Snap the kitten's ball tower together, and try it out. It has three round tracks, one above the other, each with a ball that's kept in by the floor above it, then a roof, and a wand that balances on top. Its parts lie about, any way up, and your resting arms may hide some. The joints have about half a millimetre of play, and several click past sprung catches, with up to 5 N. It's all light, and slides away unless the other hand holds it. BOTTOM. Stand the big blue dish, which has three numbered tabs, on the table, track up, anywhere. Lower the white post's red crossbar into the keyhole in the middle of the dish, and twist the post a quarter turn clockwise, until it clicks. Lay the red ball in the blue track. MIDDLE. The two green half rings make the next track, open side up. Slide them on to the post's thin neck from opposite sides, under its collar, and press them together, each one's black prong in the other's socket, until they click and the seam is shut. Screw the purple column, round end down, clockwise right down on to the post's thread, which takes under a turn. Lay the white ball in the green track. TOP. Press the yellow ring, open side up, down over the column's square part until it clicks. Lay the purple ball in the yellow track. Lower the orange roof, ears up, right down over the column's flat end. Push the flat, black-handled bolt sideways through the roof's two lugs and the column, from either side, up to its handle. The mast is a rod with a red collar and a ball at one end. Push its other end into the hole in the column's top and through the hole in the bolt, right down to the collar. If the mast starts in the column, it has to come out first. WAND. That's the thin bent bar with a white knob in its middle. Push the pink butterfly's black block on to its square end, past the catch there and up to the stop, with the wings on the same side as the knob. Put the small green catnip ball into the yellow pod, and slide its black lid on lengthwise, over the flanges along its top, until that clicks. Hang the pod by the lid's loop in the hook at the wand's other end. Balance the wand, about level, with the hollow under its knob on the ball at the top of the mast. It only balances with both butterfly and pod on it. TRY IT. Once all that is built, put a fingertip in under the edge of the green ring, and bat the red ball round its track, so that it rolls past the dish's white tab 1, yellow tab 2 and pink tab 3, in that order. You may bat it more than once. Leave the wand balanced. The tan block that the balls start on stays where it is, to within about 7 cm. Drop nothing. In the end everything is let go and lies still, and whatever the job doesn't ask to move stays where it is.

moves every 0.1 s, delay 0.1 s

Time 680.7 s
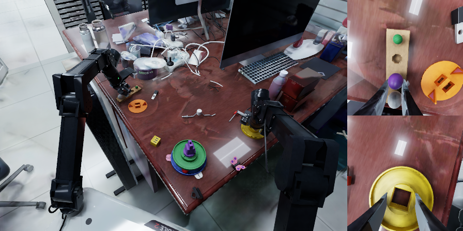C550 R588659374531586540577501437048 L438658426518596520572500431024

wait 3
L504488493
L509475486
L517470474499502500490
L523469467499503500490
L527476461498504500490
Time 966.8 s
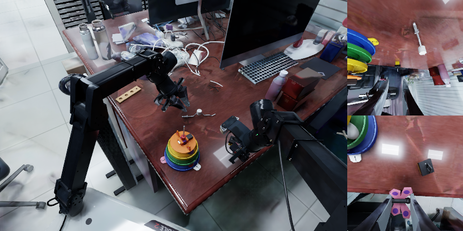C550 R554639336485593533569486571031 L515626375565574481550477583025

R490466523532459490490 L536447472532533471500
R490466524535458485490 L538457475531530472500
R490466525538458481490 L539465476530527473500
R490466524540459477490 L539479480523520480500
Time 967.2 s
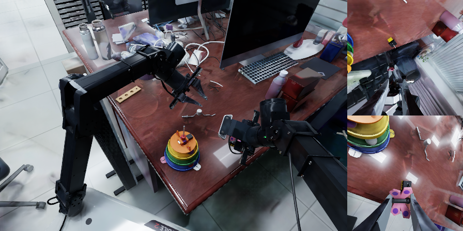C550 R550629343475578557523447582031 L529612365579557478560434546025

R490467524541461475490 L539488483517514485500
R490469522540465473490 L524495491509507491500
R491470520540468472490 L510497498504503495500
R492471518539472472490 L502496501502501497500
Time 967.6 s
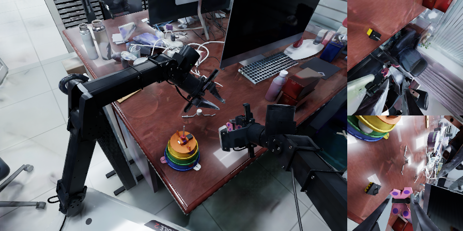C550 R547621350466556575469418548031 L538609359583550475556422529025

R493472516538476472490 L500497502
R494475513535480473490 L501497502
R495479511533483475490 L501497501
R496483508530485476490 L501496500
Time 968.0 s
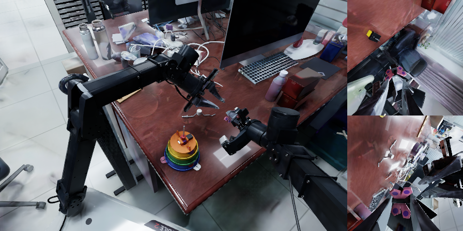C550 R545616354459535584436423501031 L538610360583550476555422529025

R497485507529487477490 L501496500
R498487504520492485490 L501496500
R499489502511497493490 L501496500
R499491501505499498490 L501497500
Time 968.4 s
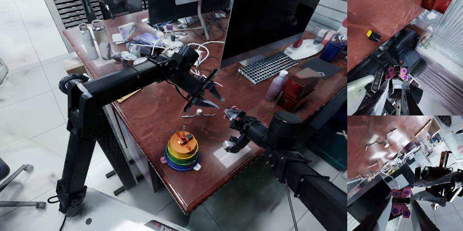C550 R544614355455524586424439477031 L538609361583550476555422529025

R500493501503500499490 L500497500
R500493501
R500493501 L500498500
R500493501 L500498500
R500493501
R500493501 L500498500
R500494501 L500498500
R500495501
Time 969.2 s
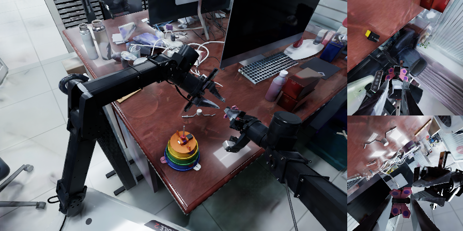C550 R544614355455524586424440476031 L538609361584549476555421528025

R500496501
R500496500
R500496500
R500497500
